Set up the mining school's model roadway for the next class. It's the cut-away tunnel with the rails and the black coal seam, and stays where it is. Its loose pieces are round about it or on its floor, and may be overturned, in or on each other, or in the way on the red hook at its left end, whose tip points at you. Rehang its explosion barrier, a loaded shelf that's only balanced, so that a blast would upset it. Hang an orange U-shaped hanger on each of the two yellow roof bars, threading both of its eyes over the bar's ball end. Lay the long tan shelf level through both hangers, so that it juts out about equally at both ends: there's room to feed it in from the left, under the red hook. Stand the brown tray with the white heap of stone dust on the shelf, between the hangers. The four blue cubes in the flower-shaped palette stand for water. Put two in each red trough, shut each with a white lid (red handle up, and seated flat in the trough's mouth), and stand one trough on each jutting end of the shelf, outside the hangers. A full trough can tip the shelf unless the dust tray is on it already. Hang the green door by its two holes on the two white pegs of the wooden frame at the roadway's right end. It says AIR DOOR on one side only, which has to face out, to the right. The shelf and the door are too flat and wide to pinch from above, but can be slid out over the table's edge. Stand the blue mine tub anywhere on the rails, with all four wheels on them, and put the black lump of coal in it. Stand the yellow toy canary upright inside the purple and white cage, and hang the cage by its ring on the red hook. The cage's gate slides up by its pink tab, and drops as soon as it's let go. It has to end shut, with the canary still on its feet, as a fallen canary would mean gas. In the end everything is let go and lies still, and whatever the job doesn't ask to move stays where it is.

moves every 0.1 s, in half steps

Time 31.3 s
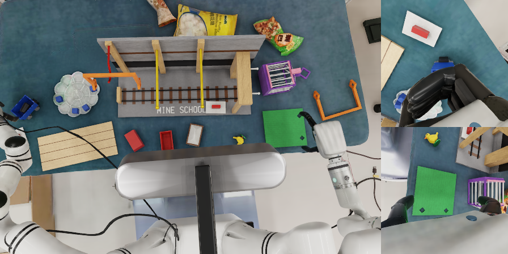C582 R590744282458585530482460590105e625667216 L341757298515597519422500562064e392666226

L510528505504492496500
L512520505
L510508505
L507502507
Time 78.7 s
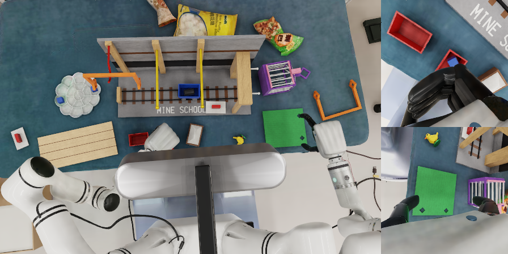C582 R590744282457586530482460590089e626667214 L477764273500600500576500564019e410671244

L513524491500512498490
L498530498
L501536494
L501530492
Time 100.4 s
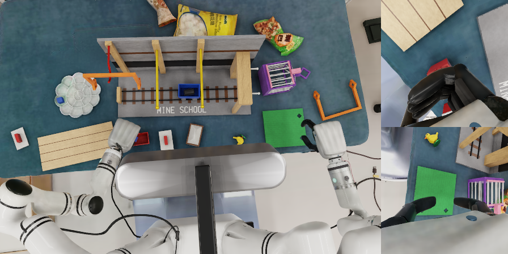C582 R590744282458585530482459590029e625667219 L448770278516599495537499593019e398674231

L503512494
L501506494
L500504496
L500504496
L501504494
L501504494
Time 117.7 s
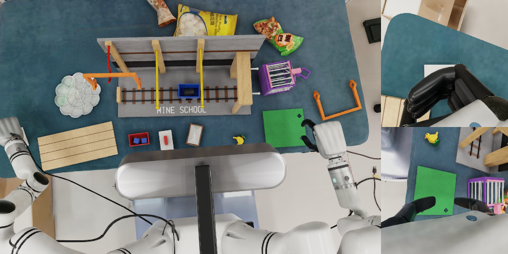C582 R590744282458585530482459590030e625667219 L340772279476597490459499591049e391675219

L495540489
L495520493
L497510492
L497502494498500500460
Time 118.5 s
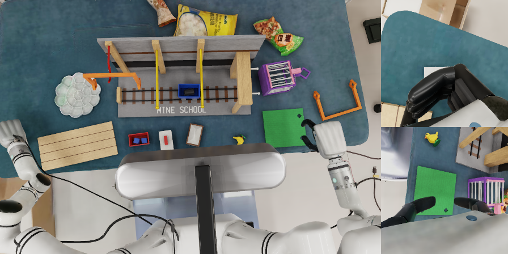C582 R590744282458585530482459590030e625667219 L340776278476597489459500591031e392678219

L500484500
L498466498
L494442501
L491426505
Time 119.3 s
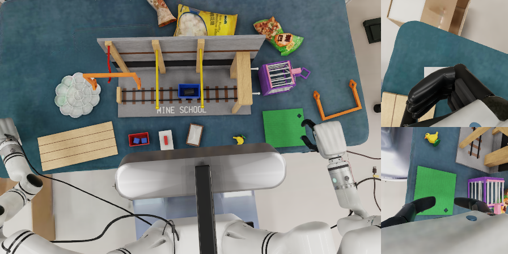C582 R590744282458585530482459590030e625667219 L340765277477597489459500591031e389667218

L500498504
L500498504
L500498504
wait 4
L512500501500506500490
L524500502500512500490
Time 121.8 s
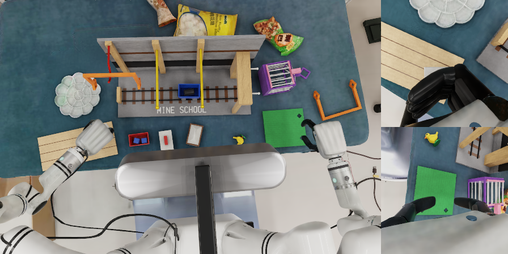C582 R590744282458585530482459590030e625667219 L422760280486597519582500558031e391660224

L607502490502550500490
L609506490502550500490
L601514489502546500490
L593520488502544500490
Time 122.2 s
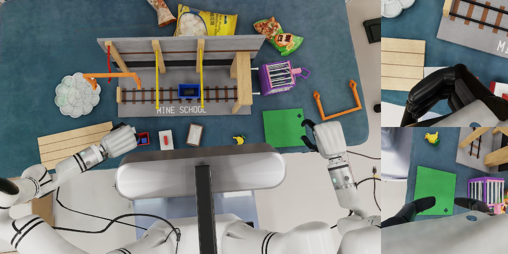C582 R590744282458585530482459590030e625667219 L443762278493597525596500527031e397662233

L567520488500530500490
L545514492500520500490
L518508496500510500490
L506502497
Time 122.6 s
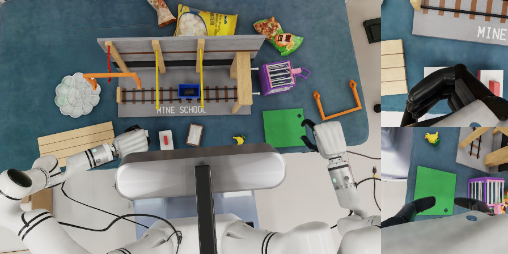C582 R590744282458585530482459590030e625667219 L451764278497596526599499515031e401665237

L500502496
L500502496
L500502496
L498502496
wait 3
L498508498
L498514498
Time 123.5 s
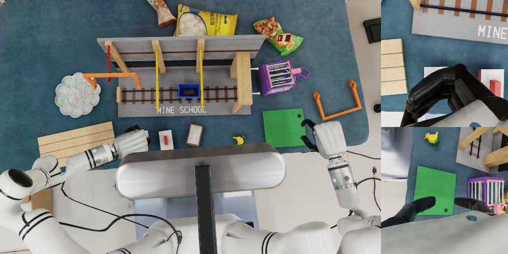C582 R590744282458585530482459590030e625667219 L451765277497596526599499515031e401666237

L498514496
L500512498
L500514498
L500514498
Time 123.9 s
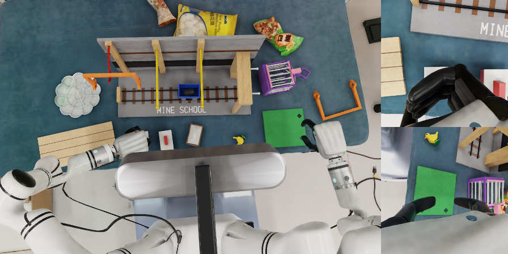C582 R590744282458585530482459590030e625667219 L451768277497597526599499515031e401668237

L500512498
L500506500
hold
hold
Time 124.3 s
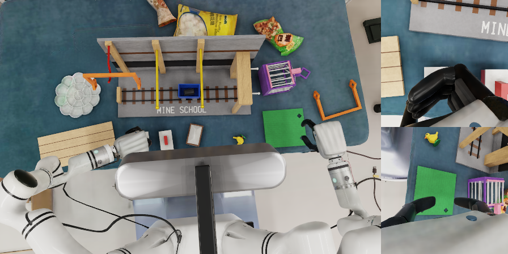C582 R590744282458585530482459590030e625667219 L451769277497597526599499515031e401670236

hold
L500500500500500500530
L500500500500500500530
L500502500500500500520
L498502500500500500506
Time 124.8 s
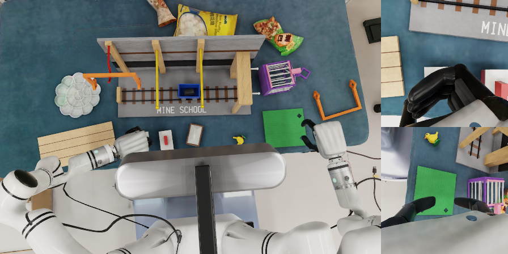C582 R590744282458585530482459590030e625667219 L451769277497597526599499515049e401670236

L498500498
hold
hold
L500490500
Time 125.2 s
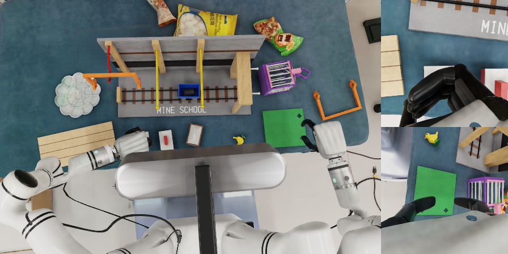C582 R590744282458585530482459590030e625667219 L451769276497597526599499515049e401669236

L500478496
L501460494
L499448492
L499454494
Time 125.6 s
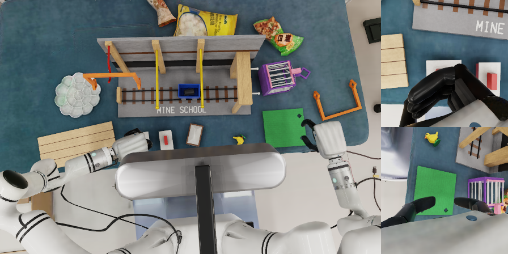C582 R590744282458585530482459590030e625667219 L452761274497597525599499514049e400662236

L498468498
L498484500
L498494504
hold
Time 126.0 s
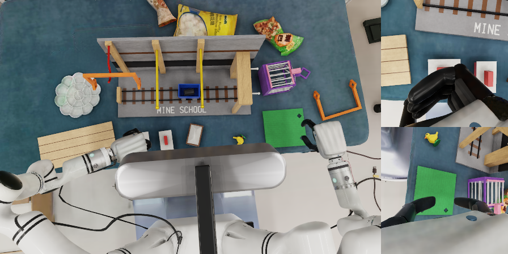C582 R590744282458585530482459590030e625667219 L452758274497597526599499515049e399659235

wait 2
L493494509506500503500
L487488515512500503500
L471472531524498504500
L460460547534498505500
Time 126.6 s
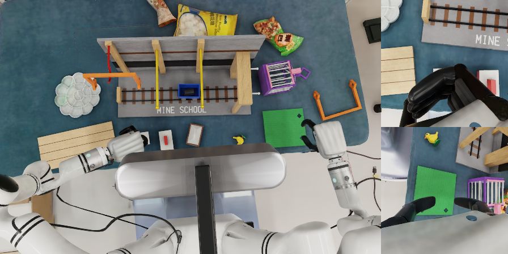C582 R590744282458585530482459590031e625667219 L448755278494592538599501514049e397658233

L451450556541496508496
L448444560545496508500
L446442559545494508495
L446442559547494510500
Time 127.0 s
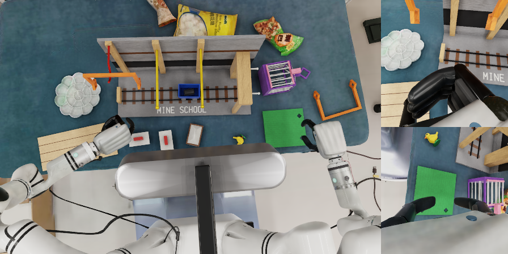C582 R590744282458585530482459590031e625667219 L437743291486574566598503517049e393659228

L449440556545494510495
L453440554545494510500
L457442552545494512495
L457444548545494512500
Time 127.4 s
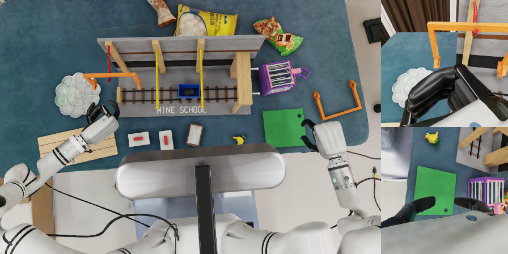C582 R590744282458585530482459590031e625667219 L428732301478550584597506522041e391662224

L466454541539494510500
L475468534533494507500
L485484529522496504500
L489498527510498501500
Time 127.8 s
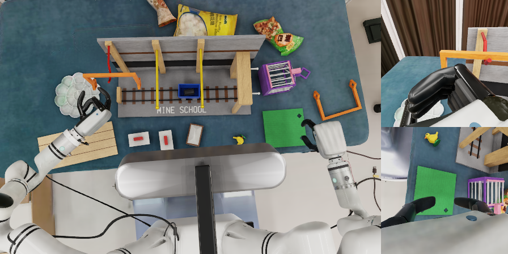C582 R590744282458585530482459590031e625667219 L421725309472526592596507527040e392669224

L497500516
L503498506
L506498501
L504498500
L504498500
L504498500
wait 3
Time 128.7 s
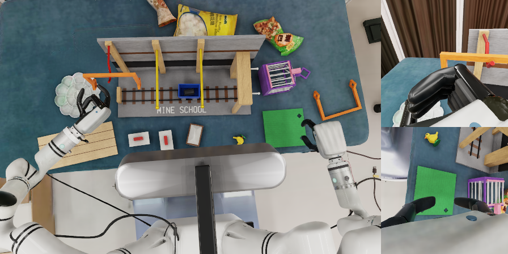C582 R590744282458585530482459590031e625667219 L421725311472525593596506527040e393671225

hold
L494504522
L488510545
L490510543
L495508532
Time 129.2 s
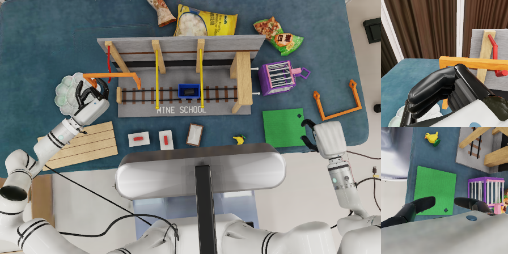C582 R590744282458585530482459590031e625667219 L419727318472525593596506527040e396675227

L499506514
L500502504
L500500500500500500463
L498500500500500500463
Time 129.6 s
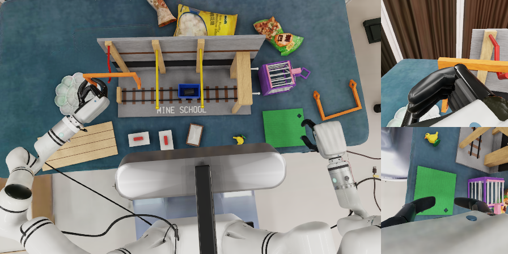C582 R590744282458585530482459590031e625667219 L419727319472525593596506527010e397677228

L498500500500500500494
L498502500500500500494
L500502500500500500494
L501486490
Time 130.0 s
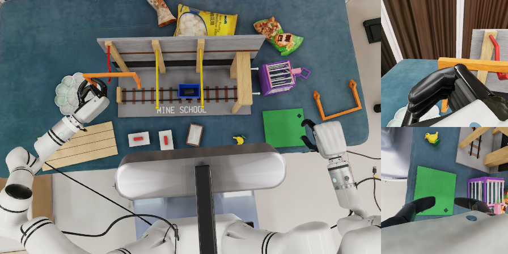C582 R590744282458585530482459590031e625667219 L419727319473525593596506527010e396676228

L500472482
L492454475
L491446471
L490464483
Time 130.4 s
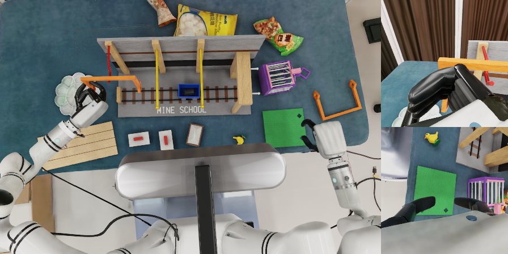C582 R590744282458585530482459590031e625667219 L420719314473525593596506526010e393666226

L490488497
L494500499
L494500499
L494500501
L494500501
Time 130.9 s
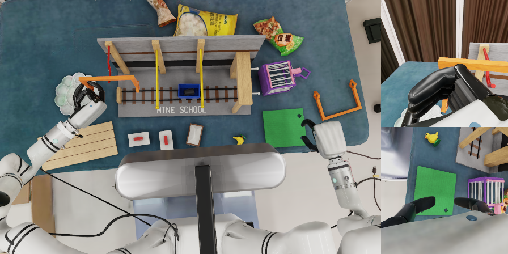C582 R590744282458585530482459590031e625667219 L420718314473525593596506527010e392665225

hold
hold
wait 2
L503506490496500496495
L506510482491500491495
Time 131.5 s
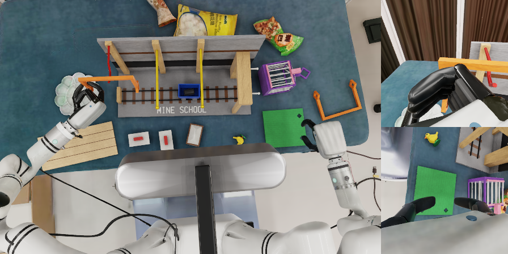C582 R590744282458585530482459590031e625667219 L419719313473527592596505527010e392665224

L511524465482500480495
L514534453474500474495
L519550447469498469495
L522554452467496467495
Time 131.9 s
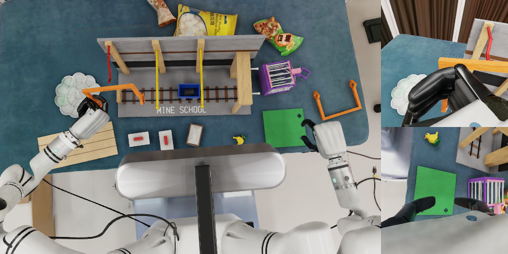C582 R590744282458585530482459590031e625667219 L422727304479550584595491529010e390665222

L526560456465494467495
L530562461463494468495
L531564465463494468495
L533560467463494468495
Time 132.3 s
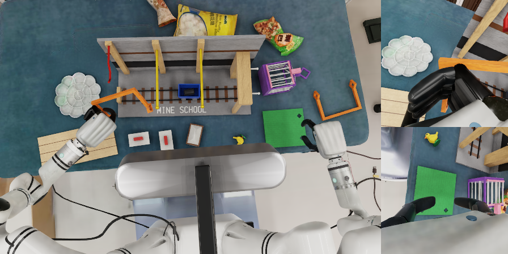C582 R590744282458585530482459590031e625667219 L428739296491574567590478537010e391668222

L539558465463494466495
L541554466463496466495
L547548464463496466495
L551542467465494469495
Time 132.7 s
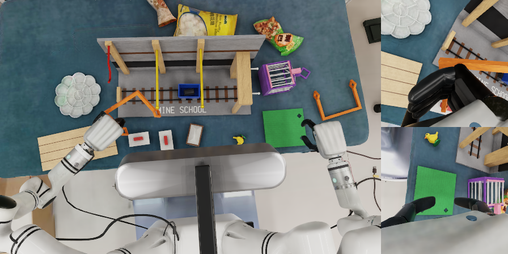C582 R590744282458585530482459590031e625667219 L436749289509589544581468549010e392672222

L559534467465496467495
L561530465465496465495
L565522466467496465495
L570518464467498465495
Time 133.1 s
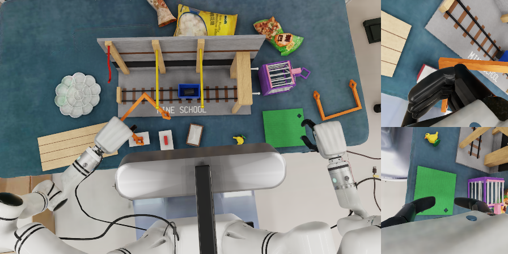C582 R590744282458585530482459590031e625667219 L448755282531593521570462561010e393675223

L570510464469498463495
L570504464469498463495
L570496464469498461495
L570490464469498461495
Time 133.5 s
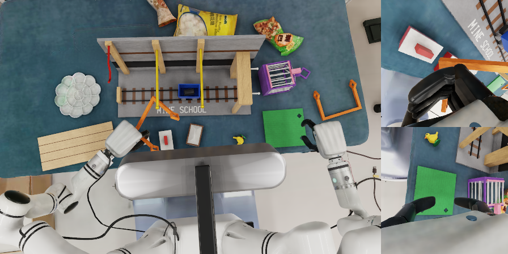C582 R590744282458585530482459590031e625667219 L461755275556583502557460571010e395679224

L570484464469498461495
L568482464472498459495
L566480464472498459495
L564478462472496459495
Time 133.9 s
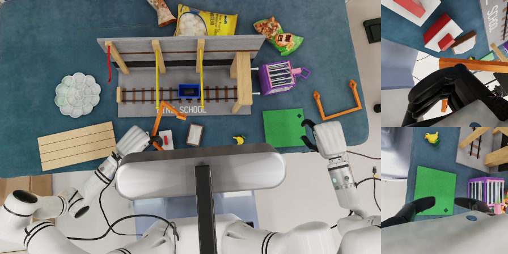C582 R590744282458585530482459590031e625667219 L474751267578562487544461581010e397684224

L564476464472496459495
L564474462470498459495
L564472464470498459495
L562474463471498461495
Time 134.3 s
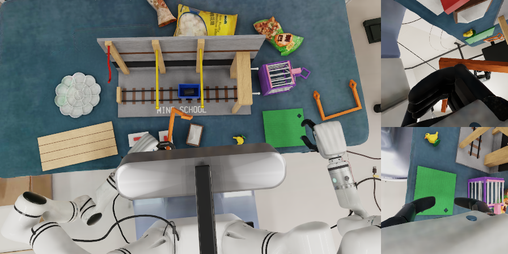C582 R590744282458585530482459590031e625667219 L486746260592533479532469590010e400690223

L563472466471498461495
L563470468470498459495
L565470474470498459495
L566470480470498459495
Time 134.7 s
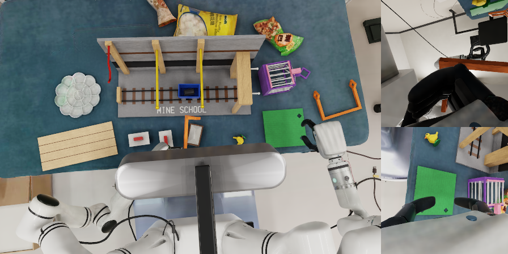C582 R590744282458585530482459590031e625667219 L499740255597500477523482596010e405697221

L563470492471498463495
L556472501475498466495
L540478506482500474495
L530484505489500485495
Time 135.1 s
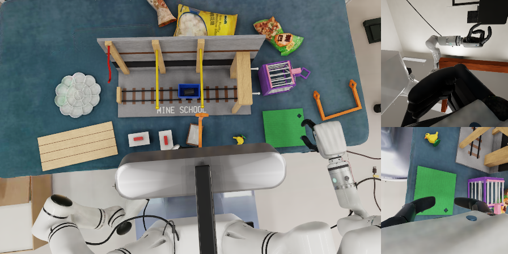C582 R590744282458585530482459590031e625667219 L508735255595477480519494598010e411703221

L516490505495500493495
L508494501
L504498498
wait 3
L501498512498498500495
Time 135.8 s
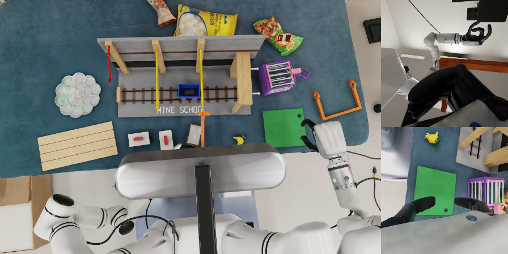C582 R590744282458585530482459590031e625667219 L509735256595474481518495598010e412703221

L500500526494494499495
L499500538
L498500542
L497500558
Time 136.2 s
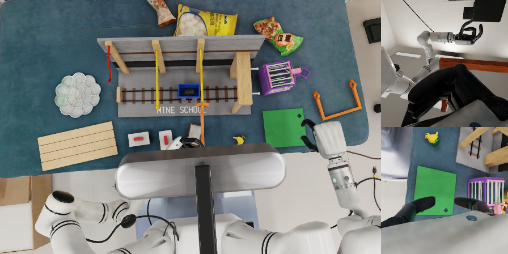C582 R590744282458585530482459590031e625667219 L509734264595473484516498599010e412702224

L496502568
L497500550
L497500550
L499500558
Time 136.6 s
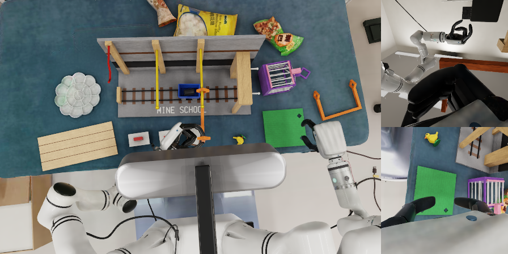C582 R590744282458585530482459590031e625667219 L509735275595473484516498599010e414700229

L497500560
L499502532
L497502528
L497500530
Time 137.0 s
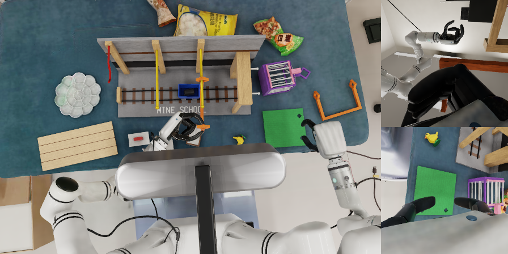C582 R590744282458585530482459590031e625667219 L508735283595473484516498599010e416698232

L497498530
L498500524
L498500520
L499500516
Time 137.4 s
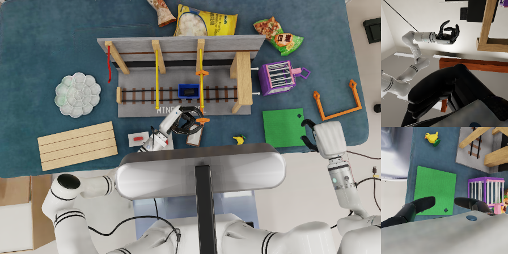C582 R590744282458585530482459590031e625667219 L508735287595474484516498599010e418697234

L499500516
L501500516
L501498516
L501498510
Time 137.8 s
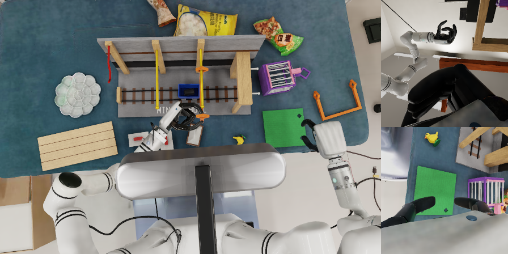C582 R590744282458585530482459590031e625667219 L508735290595474484516498599010e418697235

L500500504
hold
hold
hold
L501500508
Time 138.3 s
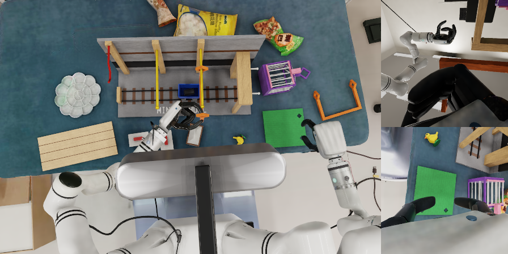C582 R590744282458585530482459590031e625667219 L508735291595474484516498599010e419696236

L501500516500498500495
L500500526
L499500530
L500500522
